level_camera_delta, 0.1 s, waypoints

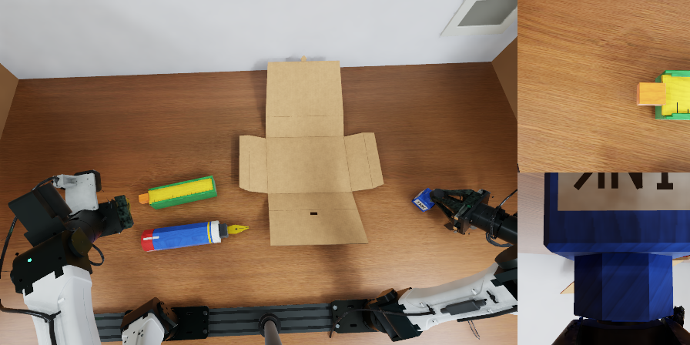R 457 722 220, -54 54 64, -76 1 -65, 25. L -337 626 166, -13 82 56, 97 0 23, 82. Camera 797, -1 93 37, 100 1 0

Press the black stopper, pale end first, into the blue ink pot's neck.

R500491496496498498490 L500501499500500500500
